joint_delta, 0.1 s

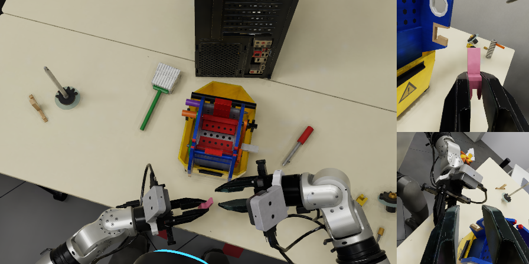R joints -65 -76 47 -7 59 -18 75, 211 -31 246, -29 87 -40, 73 47 49, 22. L joints 6 37 -20 -41 -39 16 -25, 203 2 122, 49 -87 -6, -85 -49 21, 11. Camera 81 -28 942, 31 10 -95, 30 -96 0

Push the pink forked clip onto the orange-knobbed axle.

R517520497501390411479500 L479515469483494611563489
